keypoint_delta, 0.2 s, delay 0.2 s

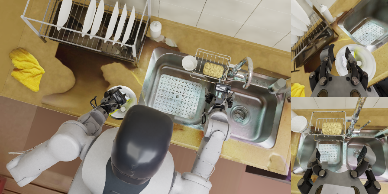R 343 1650 286, 18 59 79, 97 1 -23, 121. L -117 1690 288, 53 47 71, 60 38 -70, 32. Camera 1831, 0 99 15, 100 0 0

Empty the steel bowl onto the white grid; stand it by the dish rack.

L507512458486526485507521484
